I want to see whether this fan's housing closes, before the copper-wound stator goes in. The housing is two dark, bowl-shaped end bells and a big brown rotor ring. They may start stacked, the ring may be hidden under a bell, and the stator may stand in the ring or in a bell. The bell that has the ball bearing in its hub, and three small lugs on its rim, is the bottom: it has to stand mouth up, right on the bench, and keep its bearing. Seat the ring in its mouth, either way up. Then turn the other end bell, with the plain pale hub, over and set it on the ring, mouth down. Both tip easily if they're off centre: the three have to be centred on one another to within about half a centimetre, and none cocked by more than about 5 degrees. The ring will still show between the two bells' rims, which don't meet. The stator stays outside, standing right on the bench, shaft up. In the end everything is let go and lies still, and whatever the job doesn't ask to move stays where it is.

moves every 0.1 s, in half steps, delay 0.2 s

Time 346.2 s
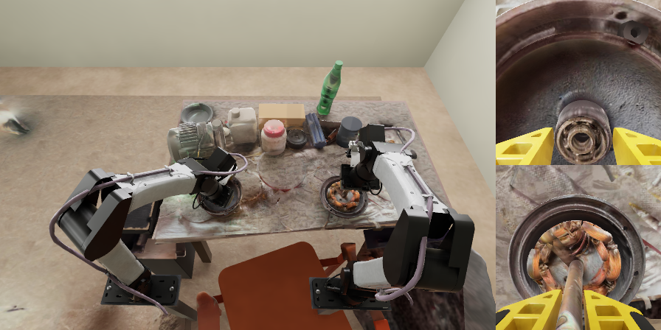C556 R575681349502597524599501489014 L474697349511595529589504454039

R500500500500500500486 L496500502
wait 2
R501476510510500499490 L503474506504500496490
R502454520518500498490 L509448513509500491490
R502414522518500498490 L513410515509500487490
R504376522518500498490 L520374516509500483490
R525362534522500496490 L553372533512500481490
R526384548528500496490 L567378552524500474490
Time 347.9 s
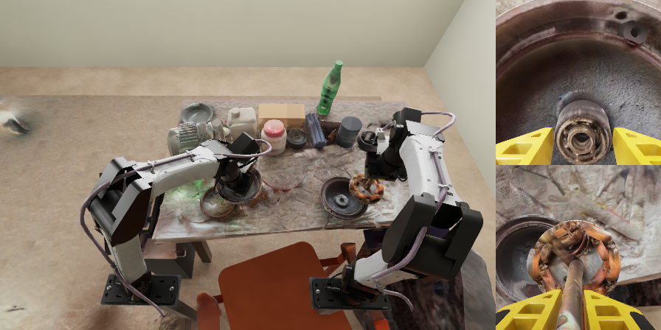C556 R593672351505598521598498482014 L493690354513596525587501451039

R581452553526496494490 L605440553517498482490
R567448550525496492490 L586438543517500482490
R562452547525496492490 L586438541515500485490
R562458547525496492490 L592438542515500485490
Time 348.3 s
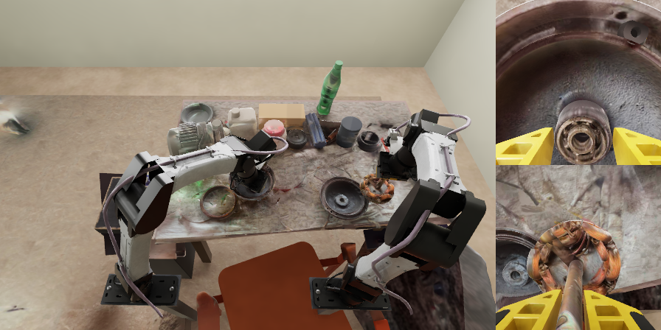C556 R604675353505598521598499481014 L504691358514596525587501450039

R573466550525496492490 L609438551517500482490
R558456545523496492490 L588434538517500482490
R536464539523494492490 L579440535517498484490
R519468538525494492490 L575444536515498485490
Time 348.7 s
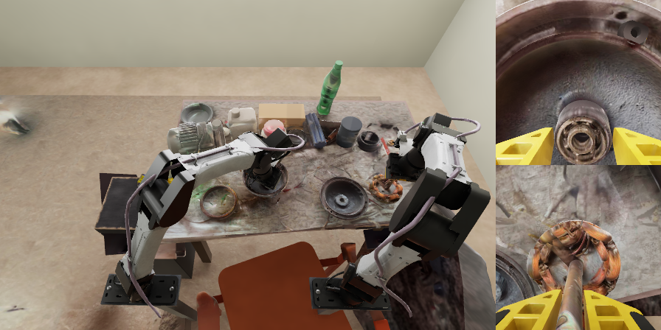C556 R612680355505598521598499480014 L515694362514596525586501449039

R513478539523494492490 L580448541517498482490
R502488524518496496490 L569446536515498483490
R497482516512496499490 L550448526515498485490
R500470518514496499490 L538446523515498485490
